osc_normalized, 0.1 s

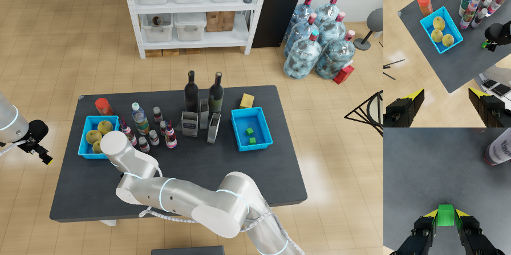R 497 219 35, 0 0 -100, 57 -82 0, 30. L 501 547 316, 0 1 -100, -54 -84 0, 81. Camera 95 -17 1204, 50 -2 -87, -4 -100 0

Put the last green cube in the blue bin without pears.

[-0.004, -0.139, 0.054, 0.004, 0.004, -0.022, 0.56, 0.000, 0.000, 0.000, 0.000, 0.000, 0.000, -0.90]
